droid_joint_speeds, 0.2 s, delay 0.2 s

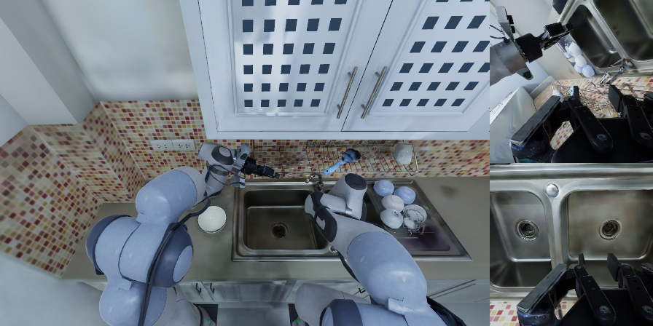R joints -17 -32 4 -161 7 140 -19, 379 -335 213, 19 0 -98, 1 100 0, 38. L joints -51 -3 33 -123 -71 118 59, 494 -108 367, -3 -88 -47, 61 35 -71, 46. Camera -103 11 1077, 69 1 -72, 0 -100 -2

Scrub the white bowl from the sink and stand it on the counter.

[0.00, 0.00, 0.00, 0.00, 0.00, 0.00, 0.00, 0.57, 0.01, 0.00, 0.01, 0.00, 0.01, -0.01, 0.01, 0.48]
